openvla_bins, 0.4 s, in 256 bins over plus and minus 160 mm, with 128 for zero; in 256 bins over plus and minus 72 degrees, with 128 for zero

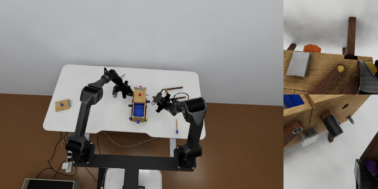R 114 45 1173, -40 -16 90, 57 -82 11, 16. L -77 -4 1248, 60 46 66, 5 -84 54, 16. Camera 1200, 2 -46 -89

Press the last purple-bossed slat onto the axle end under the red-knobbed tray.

114 110 173 156 104 90 0 128 128 128 128 128 128 0
